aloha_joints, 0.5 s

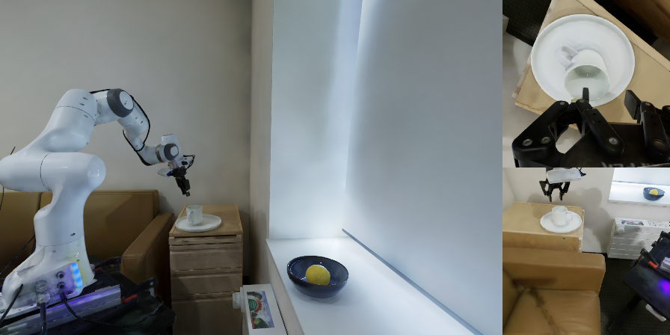R joints 46 38 -21 -96 4 143 40, 663 310 379, 26 -6 -96, 24 97 0, 53. Camera -190 -855 713, 77 62 -13, 63 -78 1
[0.796, 0.665, -0.369, -1.677, 0.063, 2.498, 0.700, 0.59]

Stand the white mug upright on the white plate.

[0.877, 0.463, -0.414, -1.925, 0.005, 2.536, 0.742, 0.58]
